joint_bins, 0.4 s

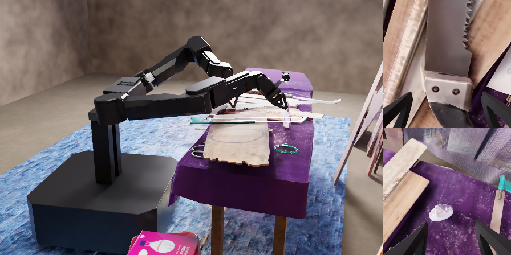R joints -98 -1 84 -46 -86 -28 58, 807 52 109, 65 22 -72, 33 -94 1, 55. L joints 121 -35 -114 105 120 81 -69, 565 237 57, 16 22 -96, 31 -94 -16, 83. Torso joints 340. Base. Camera 743 -1788 661, -17 92 -34, 98 18 0

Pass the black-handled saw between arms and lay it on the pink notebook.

120 155 124 67 127 101 132 159 120 127 132 130 127 132 134 210 128 128 128 128
